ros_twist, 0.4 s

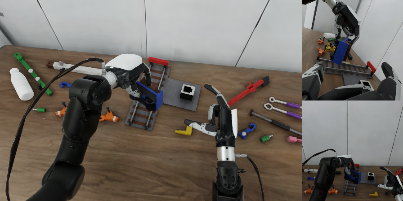R 502 -142 135, 40 92 2, 85 -38 36, 101, tips -16 89 179, -14 218 169, -12 129 110, -34 125 105, -51 127 109. L 538 22 126, -22 -47 -86, 89 -46 2, 30, tips 53 130 170, 49 182 163, 41 132 105, 62 128 97, 78 128 96. Camera 170 -50 759, 46 6 -88, 12 -99 -1

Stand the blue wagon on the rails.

right_twist: {linear: {x: -0.013, y: 0.003, z: 0.026}, angular: {x: -0.04, y: -0.05, z: 0.04}}
right_gripper: {position: 0.100}
right_thumb: {thumb_x: 0.000, thumb_y: 0.000, thumb_z: 0.000}
right_index: {index_x: 0.000, index_y: 0.000, index_z: 0.000}
right_middle: {middle_x: 0.000, middle_y: 0.000, middle_z: 0.000}
right_ring: {ring_x: 0.000, ring_y: 0.000, ring_z: 0.000}
right_little: {little_x: 0.000, little_y: 0.000, little_z: 0.000}
left_twist: {linear: {x: -0.013, y: -0.001, z: 0.015}, angular: {x: -0.05, y: -0.02, z: -0.06}}
left_gripper: {position: 0.000}
left_thumb: {thumb_x: 0.000, thumb_y: 0.000, thumb_z: 0.000}
left_index: {index_x: 0.000, index_y: 0.000, index_z: 0.000}
left_middle: {middle_x: 0.000, middle_y: 0.000, middle_z: 0.000}
left_ring: {ring_x: 0.000, ring_y: 0.000, ring_z: 0.000}
left_little: {little_x: 0.000, little_y: 0.000, little_z: 0.000}
